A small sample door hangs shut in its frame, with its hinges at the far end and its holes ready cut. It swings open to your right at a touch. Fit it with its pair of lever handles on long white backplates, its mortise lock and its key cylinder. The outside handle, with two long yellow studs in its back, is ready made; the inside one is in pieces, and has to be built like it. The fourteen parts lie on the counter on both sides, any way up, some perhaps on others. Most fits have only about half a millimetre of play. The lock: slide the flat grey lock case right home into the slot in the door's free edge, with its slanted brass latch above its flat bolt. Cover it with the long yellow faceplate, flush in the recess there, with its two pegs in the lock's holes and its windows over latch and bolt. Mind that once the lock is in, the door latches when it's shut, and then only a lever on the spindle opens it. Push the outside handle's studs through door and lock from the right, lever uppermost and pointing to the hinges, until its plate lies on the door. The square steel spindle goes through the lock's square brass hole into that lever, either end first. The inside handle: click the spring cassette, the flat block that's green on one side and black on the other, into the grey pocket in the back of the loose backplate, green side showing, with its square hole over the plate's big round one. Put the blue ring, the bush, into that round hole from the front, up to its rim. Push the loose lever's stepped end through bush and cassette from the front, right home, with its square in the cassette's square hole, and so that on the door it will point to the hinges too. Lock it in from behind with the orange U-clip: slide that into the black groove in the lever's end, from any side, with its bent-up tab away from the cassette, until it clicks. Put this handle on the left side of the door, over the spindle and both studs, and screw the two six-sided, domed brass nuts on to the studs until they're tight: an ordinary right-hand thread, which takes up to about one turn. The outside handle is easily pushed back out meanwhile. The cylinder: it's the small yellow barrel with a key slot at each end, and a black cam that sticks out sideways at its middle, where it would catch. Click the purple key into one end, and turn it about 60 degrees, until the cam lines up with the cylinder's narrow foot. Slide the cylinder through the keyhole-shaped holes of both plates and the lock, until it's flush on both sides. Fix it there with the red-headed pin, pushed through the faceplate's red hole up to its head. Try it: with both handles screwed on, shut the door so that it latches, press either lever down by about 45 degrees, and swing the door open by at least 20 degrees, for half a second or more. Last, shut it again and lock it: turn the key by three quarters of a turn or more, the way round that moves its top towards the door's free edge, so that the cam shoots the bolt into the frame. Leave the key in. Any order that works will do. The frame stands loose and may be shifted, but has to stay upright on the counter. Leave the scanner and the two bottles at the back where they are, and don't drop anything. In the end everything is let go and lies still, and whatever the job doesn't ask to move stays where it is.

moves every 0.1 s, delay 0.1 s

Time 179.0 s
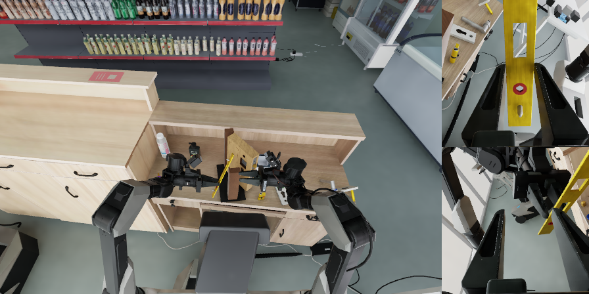C549 R513651348400496507504546589040 L497667351598518503511451414023

L507481494505503495490
L508480494505503494490
L508480493505503494490
L506482494504502495490
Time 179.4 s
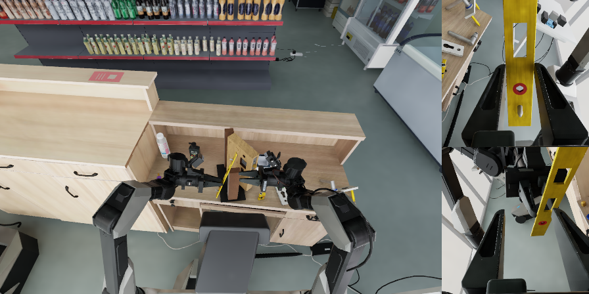C549 R513651348400496507504546589040 L500663349599512499505452412023

L505484495504502496490
L504485496504502496490
L504485496503502496490
L504486496503501496490
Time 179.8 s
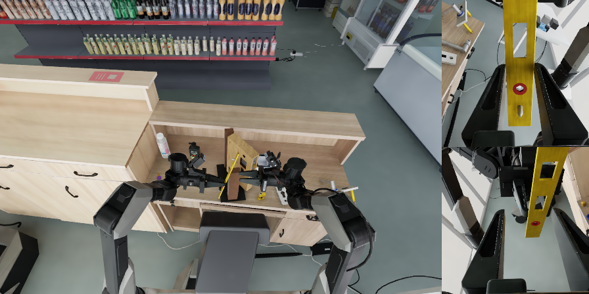C549 R513651348400496507504546589040 L502660347600508496500453412023

L504486496504501496490
L503488498504501497490
L501490499503500499490
L500491500
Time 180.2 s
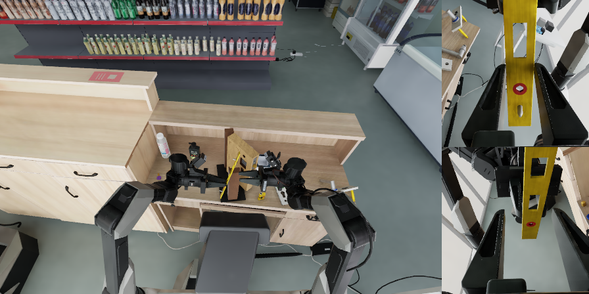C549 R513651348400496507504546589040 L503659346600506495498453412023

L500490500
L500488500504500498490
L500488500503500498490
L500491500
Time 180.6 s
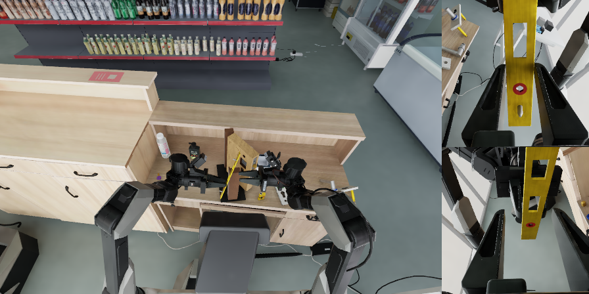C549 R513651348400496507504546589040 L503658346600506495498454411023

L500495500
L500498500
hold
hold
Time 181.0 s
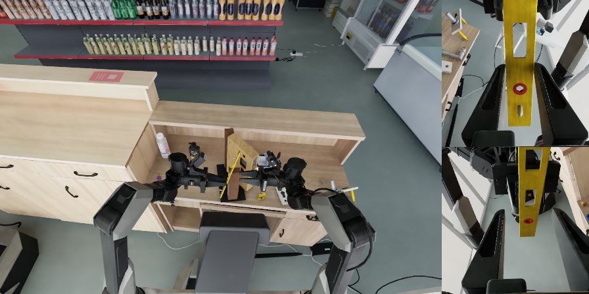C549 R513651348400496507504546589040 L503657346600505495497455411023

hold
R493501501
R486502502501501500500
R488502501
R490502499
R490501500502500500500
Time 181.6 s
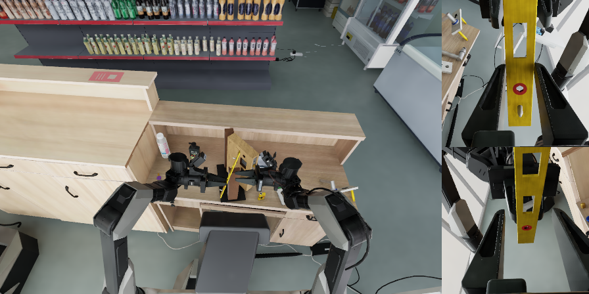C549 R509651349400496508505546589040 L503657346600505495497455411023

R490501500
R493501500
R494501500
R493500500
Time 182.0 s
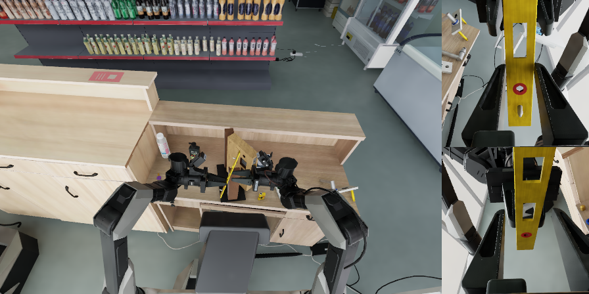C549 R506651349400496508505545589040 L503657346600505495497455411023

R492499500
R493500500
R496500500
hold
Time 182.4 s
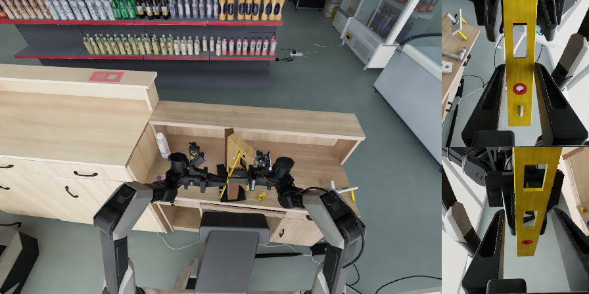C549 R504651349400496508505545589040 L503657346600505495497455411023

R500500500501500500481
R500500500501500500481
R500500500500500500490
hold
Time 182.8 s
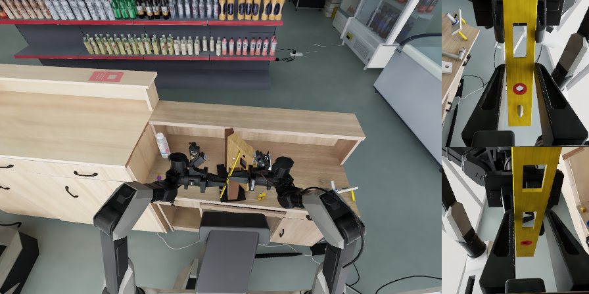C549 R504651349400496508505545589024 L503657346600505495497455411023

hold
hold
R500500500500500500477
R500500500500500500477
R500500500500500500478
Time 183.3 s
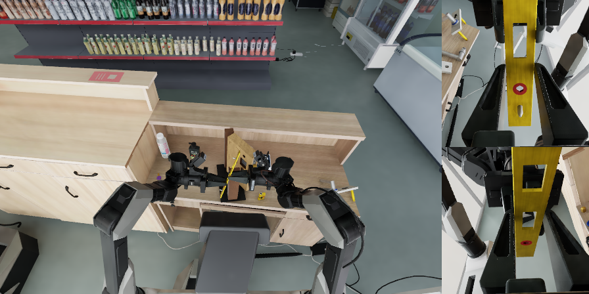C549 R504651349400496508505545589024 L503657346600505494497455411023

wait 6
L500500500500500500506
hold
L500500500500500500515
L500500500500500500515
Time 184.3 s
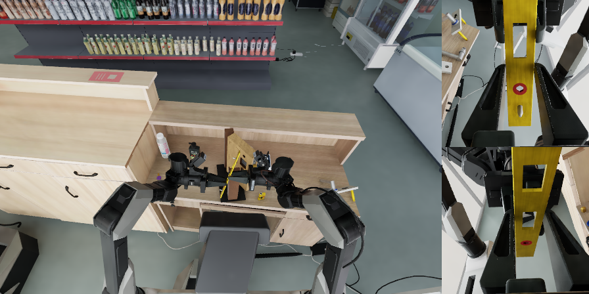C549 R504651349400496508505545589024 L503657346600505495497455411029

L500500500500500500509
hold
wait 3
L489499501501499500500
L477498502
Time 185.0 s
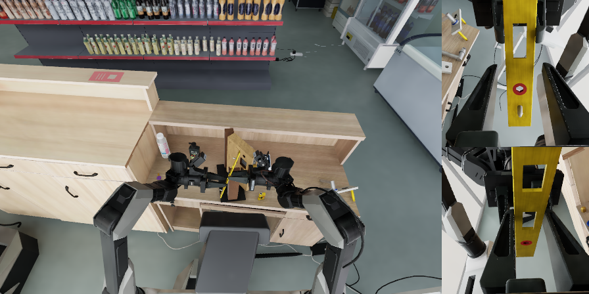C549 R504651349400496508505545589024 L502656345600505494497455411037

L474501504504498502500
L477505506508497505500
R509510506502505498490 L492510504509498507500
R519521513504511495490 L504511505510498507500
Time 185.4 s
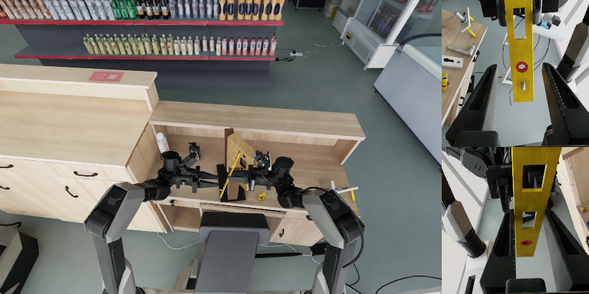C549 R504652350401496509507543590024 L495658347599510498501466406037

R521523514503512495490 L508510504509498506500
R522522514503511495490 L509510502508499507500
R522524515504512494490 L509511502510499507500
R521523515503512495490 L509509502509499506500
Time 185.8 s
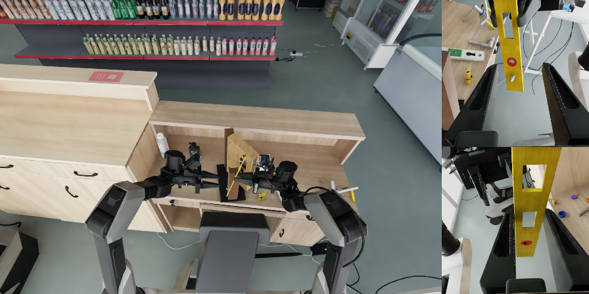C549 R512662355403504526525537589024 L498661349598519503507481402037

R521524514503512495490 L509511502509499507500
R523528516504513494490 L509511502511498507500
R520526514502511494490 L508509501509499506500
R520526514502511494490 L508510501509499506500
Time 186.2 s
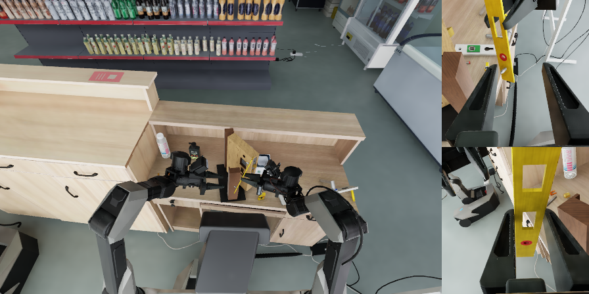C549 R521672361410509543543529585024 L501665350596528510511498401037

R522526515503512494490 L509512503510499507500
R521525513502511495490 L508510501509499506500
R521526515502510494490 L508510501508499506500
R522527518503511493490 L508511502510499507500
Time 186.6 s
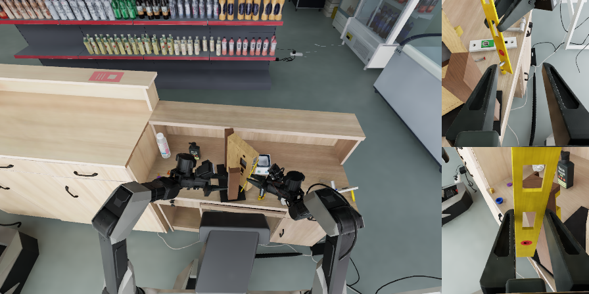C549 R527680366417513554556521580024 L504668351593533516513512402037

R522527518502511494490 L508511502509499506500
R521527519501510493490 L508510501509499506500
R522527522501510492490 L508511501510499506500
R522526525501510492490 L509512501509500506500
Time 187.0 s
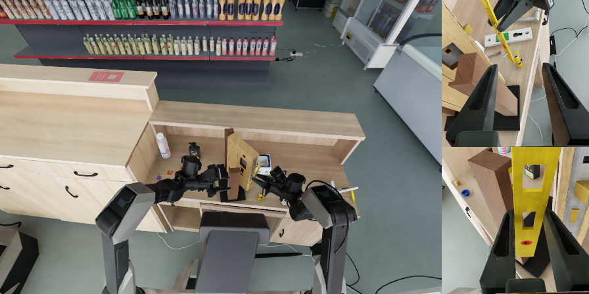C549 R537690374429520567570511571024 L507672353589538525514530406037

R515517516501507495490 L505510500505500504500
R514518516500506495490 L506510500506499505500
R517521520501508493490 L507510502510499507500
R518521521501508494490 L508511500509500506500
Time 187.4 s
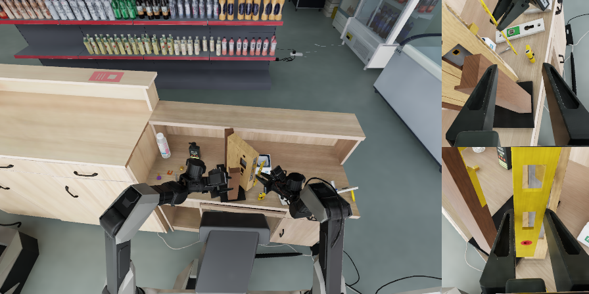C549 R542696380436523574576504565024 L510674354586540530513540409037

R512517513500505496490 L509514502510499507500
R508511509500504498490 L510516503513498509500
R502505507 L513517501514498510500
R498502508 L513517501514498510500
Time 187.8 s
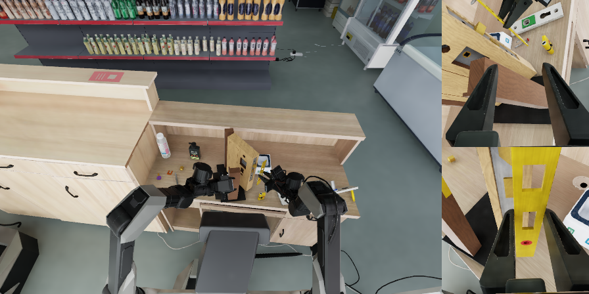C549 R545701385441526577580501560024 L514679356580542543511561421037

R498501505 L513517501514499510500
R499501502 L512518502514499510500
L512518502514498510500
L512518502514498510500
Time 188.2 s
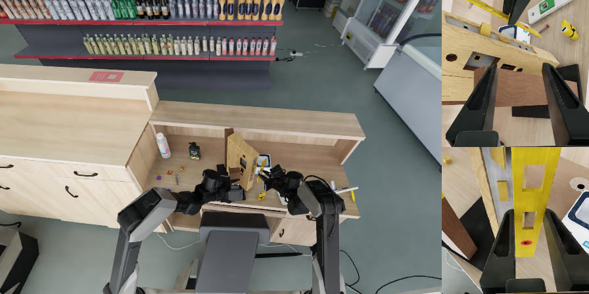C549 R544701385442526577580501560024 L518684358573541554505576435037

L513519501514499510500
L512519502513499510500
L507514500507499506500
L507510501507499505500
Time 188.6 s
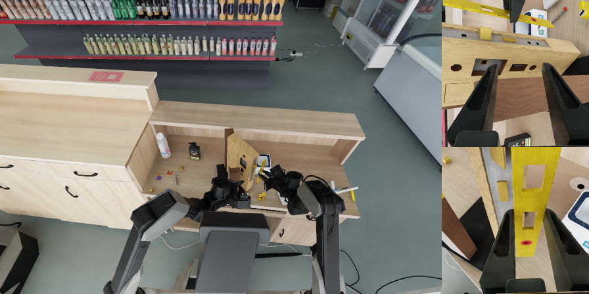C549 R544701385442526577580501560024 L522690359567539563497586449037

L507507503510499506500
L509511501509499507500
L505508500505500504500
L504506501504500503500
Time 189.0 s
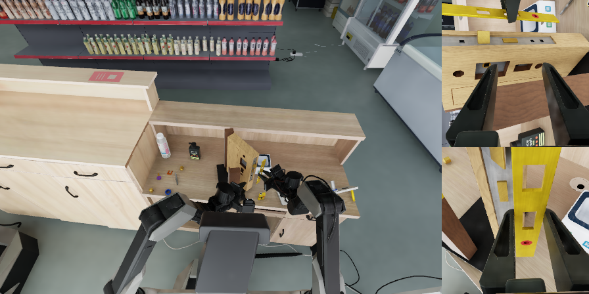C549 R544701385442526577580501560024 L525692360564536568492591460037

L503505502506499504500
L505508502506499504500
L506509501506500505500
L505508501505499504500
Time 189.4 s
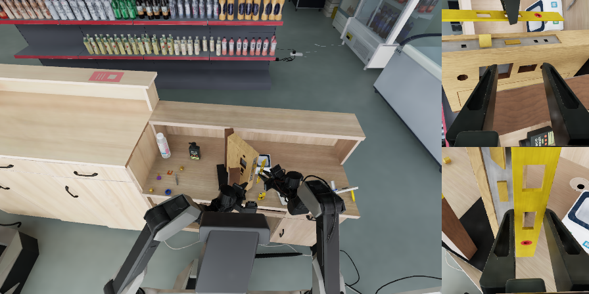C549 R544701385442526577580501560024 L526693361561532572488594468037

L503505500503499502500
L502503499
hold
hold
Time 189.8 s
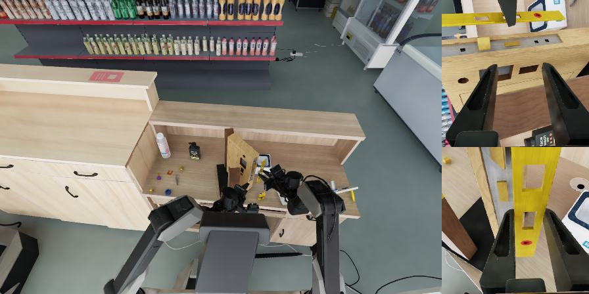C549 R544701385442526577580501560024 L527694361560531574487595471037

hold
hold
hold
hold
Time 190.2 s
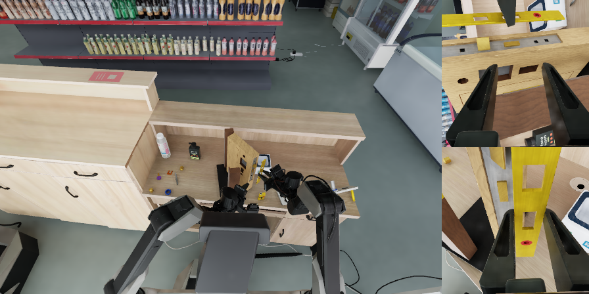C549 R544701386442526577580501560024 L527695361560531574487595471037

hold
R495499497
R491498496500501499490
R489497495
R490497495
R492497496500500500490
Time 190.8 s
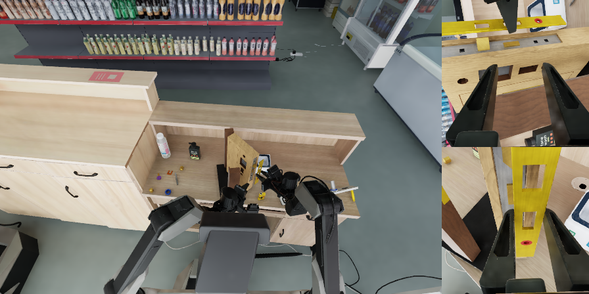C549 R541701385443527578581500559024 L527695361560531574487595471037

R492498496
R493497497
R495499500500500500490
R496500503
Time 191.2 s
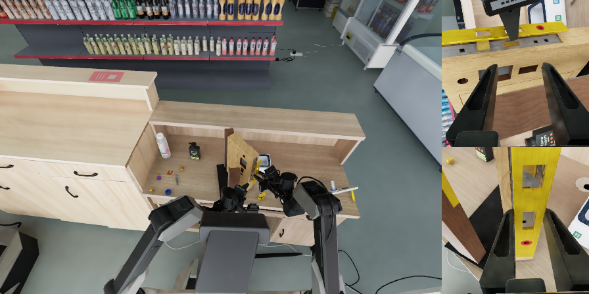C549 R539701384443527578581500559024 L527695361560531574487595471037

R497500503
R498500501
hold
hold
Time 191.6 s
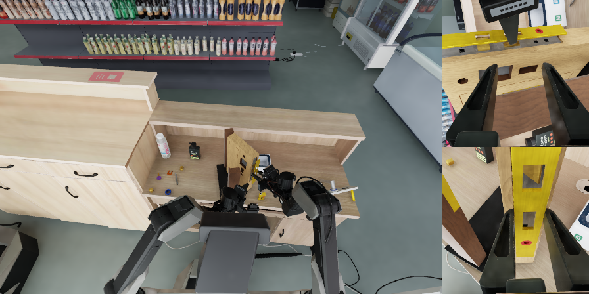C549 R538701385443527578581500559024 L527695361560531574487595471037

hold
R499500501
R498500502
R497500502
R497500503
R497500503
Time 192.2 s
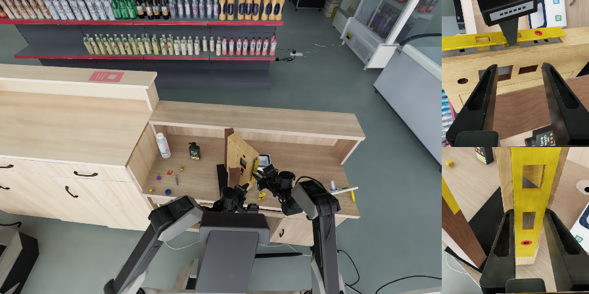C549 R537700386443527578581500559024 L527695361560531574487595471037

R497500503
R497500503
R497500503
R497500502
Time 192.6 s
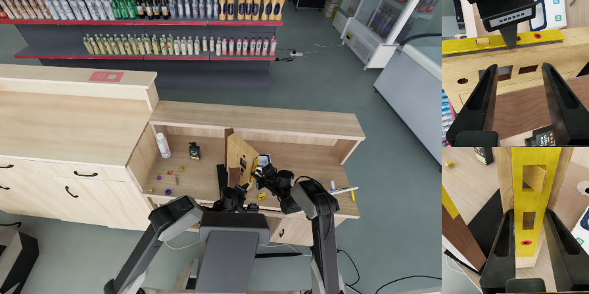C549 R536701387443527578581500559024 L527695361560531574487595471037

R497499502
R500500500
hold
R500500499
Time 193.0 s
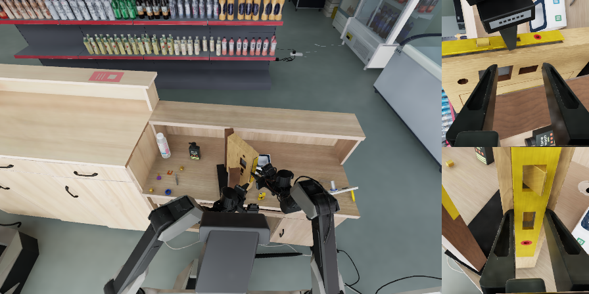C549 R536701387443527578581500559024 L527695361560531574487595471037

hold
R501500500500500500504
hold
R501500500500500500514
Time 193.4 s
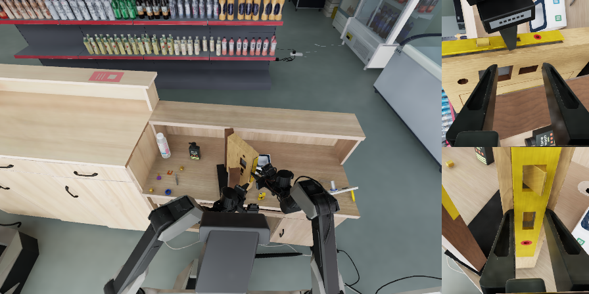C549 R536701387443527578581500559026 L527695361560531574487595471037

R502500500500500500510
R507499494500500500505
R511498488
R509506490
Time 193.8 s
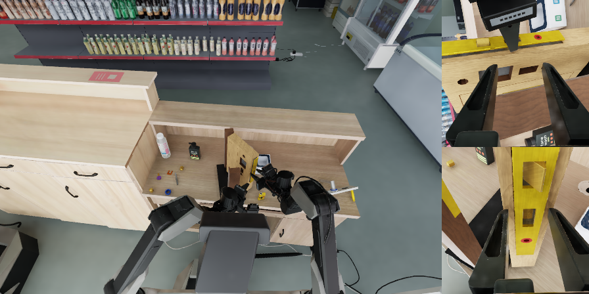C549 R538701384443527578581501559033 L527695361560531574487595471037

R505511496
R502516499
R501516499
R501514499
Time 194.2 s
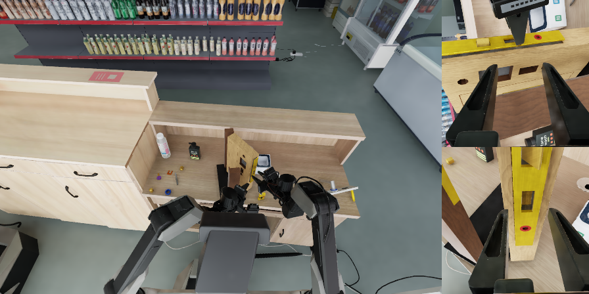C549 R538704384443526578581500559033 L527695361560531574487595471037

R502511499
R502512499
R502512499
R501512499
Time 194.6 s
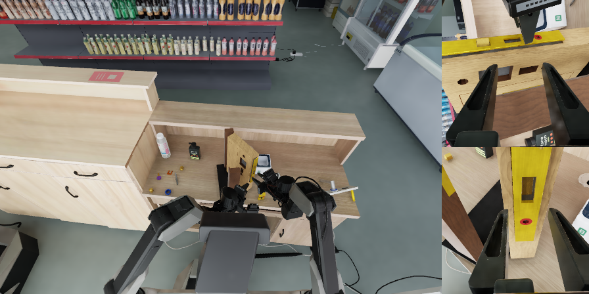C549 R538707384443526578581500559033 L527695361560531574487595471037

R501511499
R501508499499499499467
R501505499499499499467
R502503499499500500482
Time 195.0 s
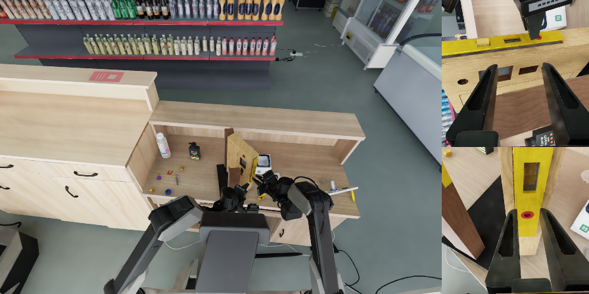C549 R538709384443526578581500559000 L527695361560531574487595471037

R502502500
R502502499
R501502499
R501502500
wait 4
R497500502
R495500503
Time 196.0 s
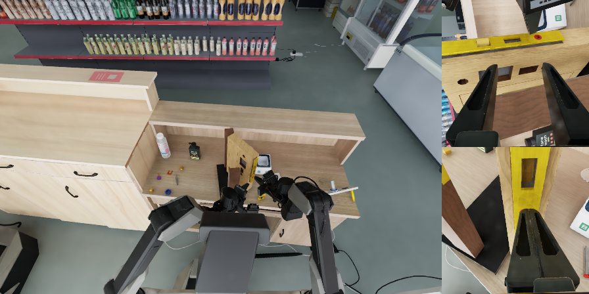C549 R538709384443527577581501559000 L527695361560531574487595471037

R493499504
R493499505
R493499506
R494499505
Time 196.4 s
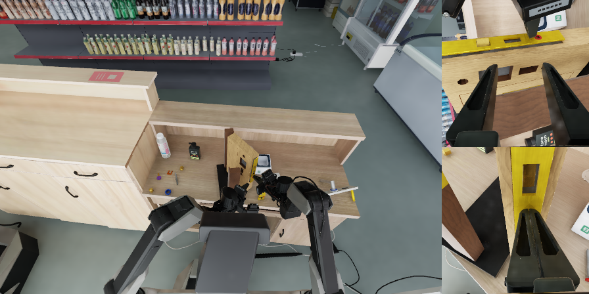C549 R537709386443527577581501559000 L527695361560531574487595471037

R495499504
R495499503
R495498503
R494498502
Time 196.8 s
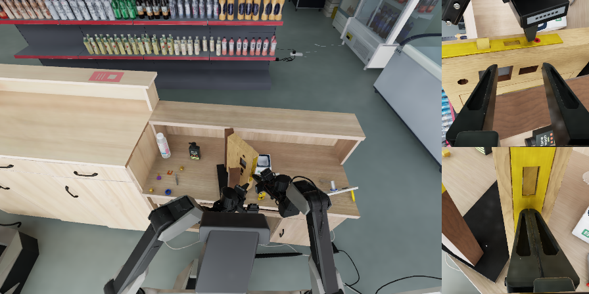C549 R536709387443527577581501559000 L527695361560531574487595471037

R495497502
R494497503501500501500
R500500500500500500500
hold
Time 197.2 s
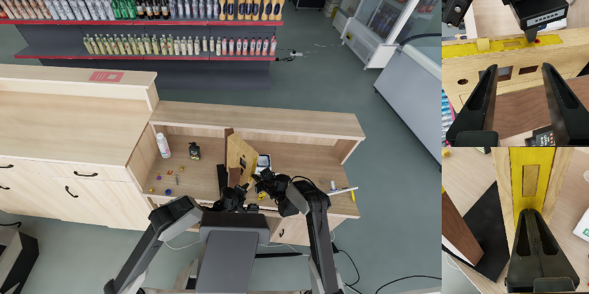C549 R536710387443528577581501559000 L527695361560531574487595471037

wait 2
R509498490 L488504501496495496500
R519498479 L476508502492489492500
R527489489497496499500 L473511501491489492500
R529479506495491498500 L476509502493490493500
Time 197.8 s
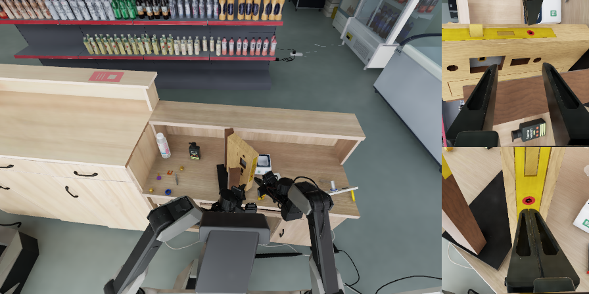C549 R541711381438533571576504564000 L521697361554533577500592461037

R528471516498494499500 L480507502495491495500
R523469522498493500500 L479511503495491493500
R516474523495488501500 L474514505494489491500
R508478526494487502500 L469518508494487491500
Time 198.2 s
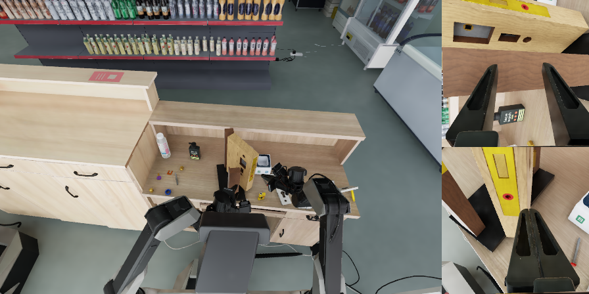C549 R548702387427538557565511575000 L512701362546533582517588455037

R499485526494488504500 L469518509495487490500
R488495523492487505500 L469518511496487489500
R483502520491486505500 L468519512496486489500
R479504516491486505500 L467519512496486490495
